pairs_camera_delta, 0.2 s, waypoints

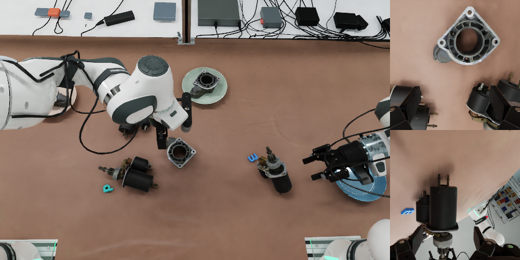R 381 133 879, -89 38 24, 1 56 -83, 76. L -107 17 901, -3 47 88, 4 88 -47, 88. Camera 951, 3 -46 -89

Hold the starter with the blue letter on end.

R: position x=-34 y=+2 z=+16 rotation rx=+2.6 ry=-0.3 rz=+0.7 grip=+1 | L: position x=+0 y=-1 z=+0 rotation rx=+0.4 ry=+0.1 rz=-0.2
